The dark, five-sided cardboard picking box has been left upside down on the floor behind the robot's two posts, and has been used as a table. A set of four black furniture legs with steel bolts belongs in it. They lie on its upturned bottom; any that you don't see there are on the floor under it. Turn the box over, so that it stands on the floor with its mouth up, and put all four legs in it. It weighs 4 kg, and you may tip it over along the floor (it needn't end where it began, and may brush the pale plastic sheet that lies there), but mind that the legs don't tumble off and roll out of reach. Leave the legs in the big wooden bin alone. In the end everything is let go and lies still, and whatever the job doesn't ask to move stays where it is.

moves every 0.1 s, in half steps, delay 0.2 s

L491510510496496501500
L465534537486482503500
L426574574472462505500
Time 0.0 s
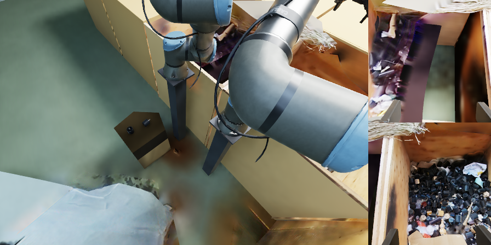C559 R641579410536587532564502423087 L547582522535589529567497426088

L380614603457442506500
L337648610446428506500
L298674597436416506500
L272692564431410506500
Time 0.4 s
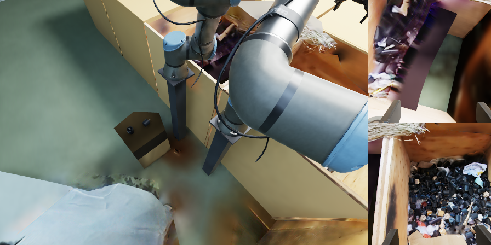C559 R641579410536587532564502423087 L532597536526595519584487447088

L346626531454440503500
L344628502451440502500
L326644474444430499500
L345630473450438498500
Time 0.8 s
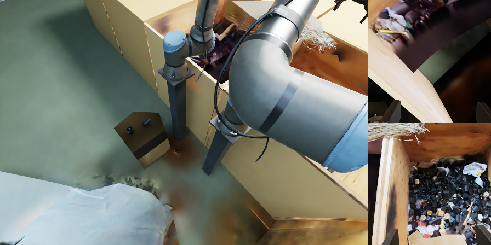C559 R641579410536587532564502423087 L498625546520598494598480497088

L365618446452444498500
L368622421447440495500
L338656383430422491500
L379630378439434487500
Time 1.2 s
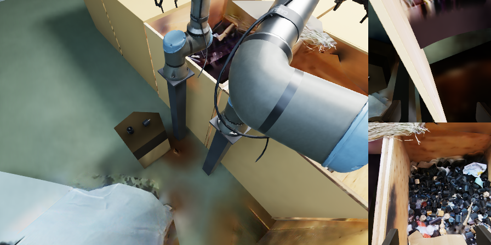C559 R641579410536587532564502423087 L471649540528592472590485540088

L413604388448448488500
L445574410461462489500
L471544443476476494500
L488518475490490497500
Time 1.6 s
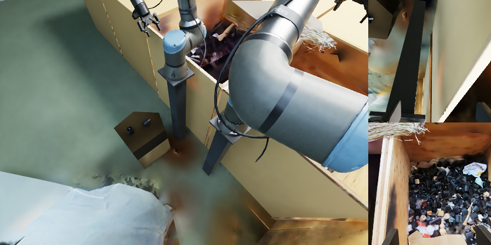C559 R641579410536587532564502423087 L449671519548575456566502575088

L497506493
hold
hold
hold
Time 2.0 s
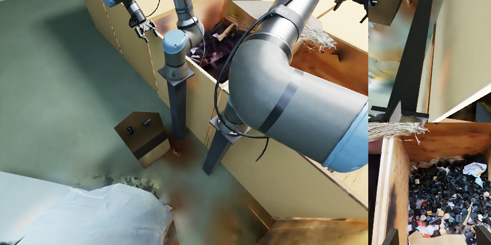C559 R641579410536587532564502423087 L447675514553571454561506579088

hold
L492504501
L469518504495494504500
L435538504490486508500
L401562500484478515500
L375584494481474518500
L353608483477468522500
L337634468473464524500
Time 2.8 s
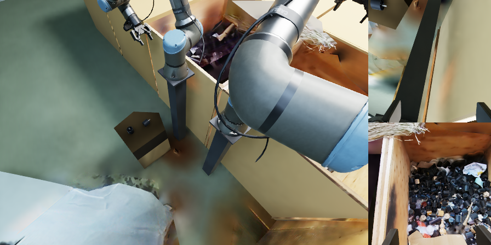C559 R641579410536587532564502423087 L434683514553571454553515584088

L331656448470458527500
L332678429468456528500
L341696408466454528500
L356710387464454529500
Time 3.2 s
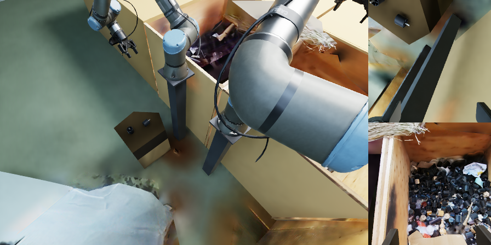C559 R641579410536587532564502423087 L405708507552572454528537589088

L378720372464454529500
L406724361463454527500
L435722356463454525500
L465712357465456525500
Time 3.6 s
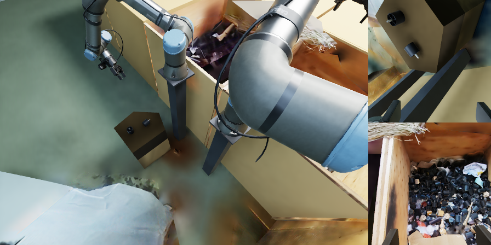C559 R641579410536587532564502423087 L379747487553571453494558581088

L489698364466460524500
L509680376469464521500
L520654393474470517500
L526624414479474513500
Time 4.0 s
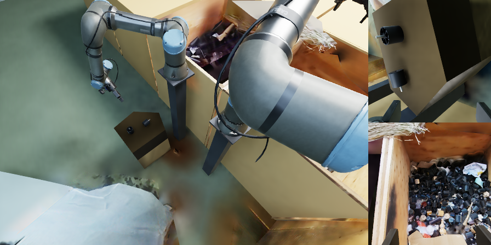C559 R641579410536587532564502423087 L373785461554569452464571561088

L524592437484482508500
L518556463490488506500
L509524484494496502500
L503506497
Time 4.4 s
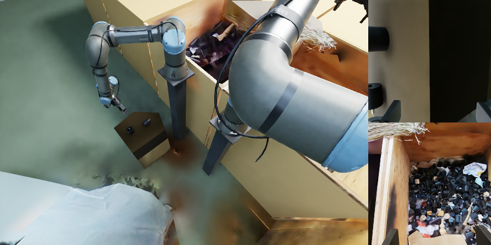C559 R641579410536587532564502423087 L377806447557567452451574545088

hold
hold
hold
hold
